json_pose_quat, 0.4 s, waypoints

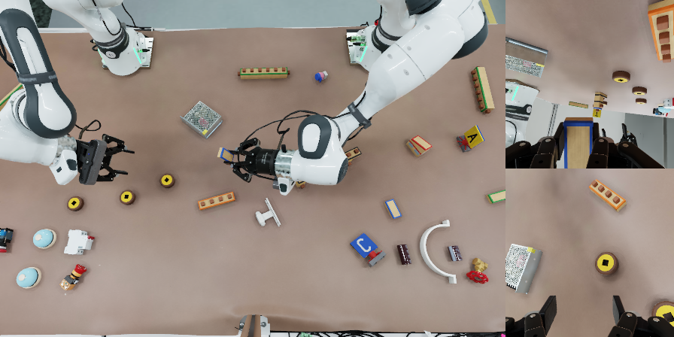R 512 -379 157, -17 54 -83, 87 -31 -38, 66. L 501 -55 171, -27 -87 -42, 96 -23 -14, 31. Camera 861 37 1038, -35 -2 -94, -1 100 -2
{"right": {"position": [0.512, -0.379, 0.157], "rotation": [0.285, -0.807, -0.512, -0.076], "gripper": 0.066}, "left": {"position": [0.501, -0.055, 0.171], "rotation": [0.285, 0.640, 0.549, -0.457], "gripper": 0.031}}

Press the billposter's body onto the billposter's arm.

{"right": {"position": [0.455, -0.479, 0.152], "rotation": [0.124, -0.925, -0.358, -0.012], "gripper": 0.065}, "left": {"gripper": 0.000}}
